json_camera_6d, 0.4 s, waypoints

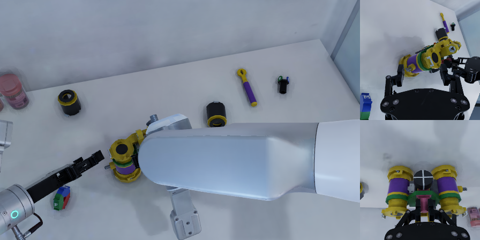R -53 67 724, -19 11 98, -92 33 -22, 12. L -179 79 702, 57 -37 74, 70 -26 -67, 60. Camera 744, 0 -54 -84
{"right": {"position": [-0.053, 0.067, 0.724], "rotation": [0.348, 0.937, -0.034, -0.917, 0.332, -0.219], "gripper": 0.012}, "left": {"position": [-0.179, 0.079, 0.702], "rotation": [-0.439, -0.892, -0.110, 0.697, -0.261, -0.668], "gripper": 0.060}}

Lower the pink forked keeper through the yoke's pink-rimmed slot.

{"right": {"position": [-0.053, 0.071, 0.729], "rotation": [0.348, 0.937, -0.036, -0.917, 0.332, -0.222], "gripper": 0.000}, "left": {"position": [-0.179, 0.079, 0.702], "rotation": [-0.439, -0.892, -0.111, 0.698, -0.260, -0.667], "gripper": 0.061}}
